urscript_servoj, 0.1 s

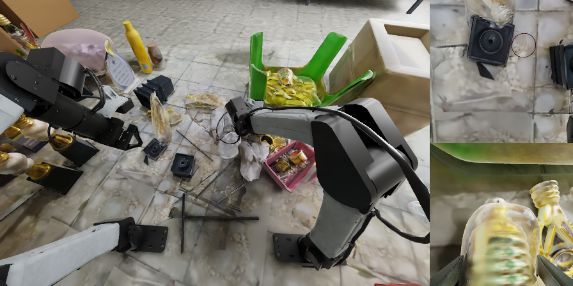R joints 30 119 75 -25 47 32, 440 -161 46, 58 -52 -63, -34 -86 39, 52. L joints 9 76 77 -78 6 23, 255 291 198, 24 -7 -97, -26 -97 1, 97. Camera 53 4 541, 50 5 -87, 5 -100 -2
servoj([0.5198, 2.0705, 1.3142, -0.4358, 0.8286, 0.5543]) # right
rq_move(121) # right
servoj([0.1573, 1.3285, 1.3424, -1.3575, 0.1089, 0.4061]) # left
rq_move(2) # left

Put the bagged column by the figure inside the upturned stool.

servoj([0.5536, 1.9764, 1.4025, -0.6115, 0.8478, 0.6073]) # right
rq_move(134) # right
rq_move(0) # left
